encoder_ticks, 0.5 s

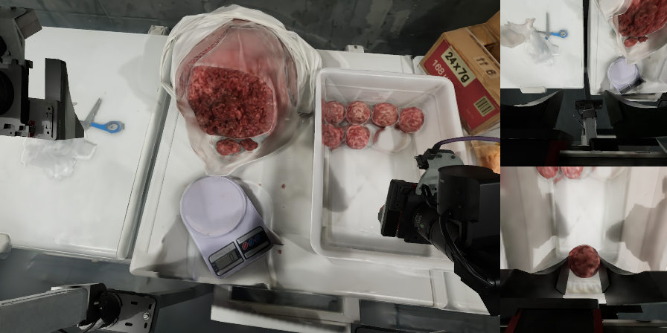R joints 16 61 48 -42 7 11, 248 -252 136, 57 4 -82, 5 -100 -1, 56. L joints 11 85 109 -87 6 9, 273 349 310, 47 -2 -88, -1 -100 2, 87. Camera 93 18 691, 37 5 -93, 13 -99 0
2234,2744,2594,1566,2128,2177,56,2169,3013,3292,1056,2118,2155,87

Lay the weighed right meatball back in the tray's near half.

2119,2754,2446,1757,2077,2097,52,2169,3013,3292,1056,2118,2155,87
